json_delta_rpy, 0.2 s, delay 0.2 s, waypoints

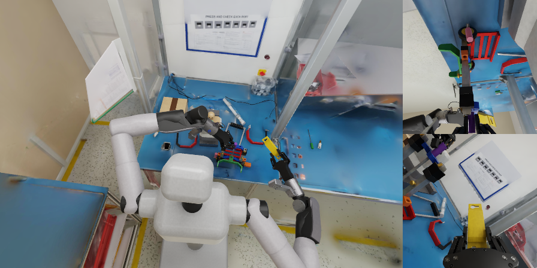R 317 -375 192, 91 40 11, 14 -55 82, 35. L 335 -161 219, -10 -71 -70, 98 -17 3, 13. Camera -199 -34 1173, 52 3 -85, 7 -100 1

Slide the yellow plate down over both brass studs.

{"right": {"position": {"x": -30.8, "y": 74.5, "z": 34.2}, "rotation": {"roll": -8.2, "pitch": -10.4, "yaw": 15.3}, "grip": 0.00}, "left": {"position": {"x": -0.3, "y": 0.1, "z": 0.2}, "rotation": {"roll": 0.2, "pitch": 0.1, "yaw": 0.1}, "grip": 0.00}}
